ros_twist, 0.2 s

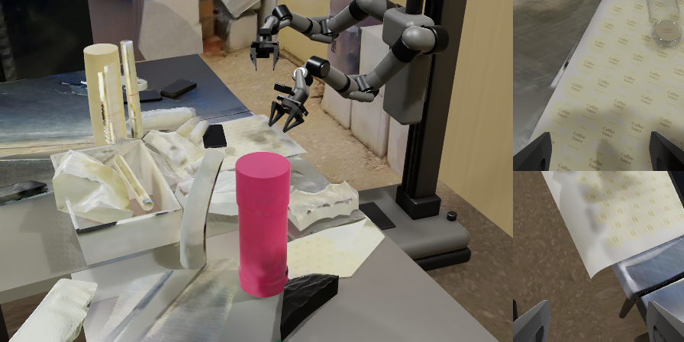R 561 -101 148, 25 77 -59, 95 -31 0, 60. L 634 247 81, 70 36 -61, 46 -89 0, 59. Base. Camera 1285 1986 972, -27 -82 -50, -95 31 0

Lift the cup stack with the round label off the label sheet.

right_twist: {linear: {x: 0.000, y: 0.000, z: 0.000}, angular: {x: 0.00, y: 0.00, z: 0.00}}
right_gripper: {position: 0.061}
left_twist: {linear: {x: 0.000, y: 0.000, z: 0.000}, angular: {x: 0.00, y: 0.00, z: 0.00}}
left_gripper: {position: 0.061}
cmd_vel: {linear: {x: 0.045, y: -0.011}, angular: {z: 0.00}}
